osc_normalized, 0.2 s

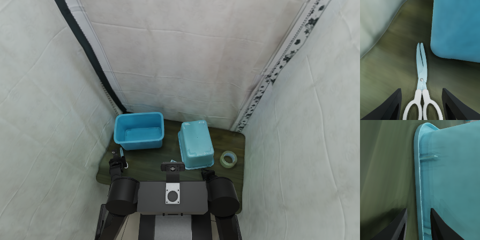R 244 -190 29, 70 45 -55, 60 4 80, 27. L 314 378 86, 70 19 -69, 26 -97 0, 45. Camera -131 -21 1348, 51 -1 -86, 0 -100 1

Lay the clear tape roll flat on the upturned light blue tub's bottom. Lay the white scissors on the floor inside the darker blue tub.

[-0.022, -0.160, 0.089, 0.181, -0.033, -0.106, 0.45, 0.000, 0.000, 0.000, 0.000, 0.000, 0.000, 0.08]
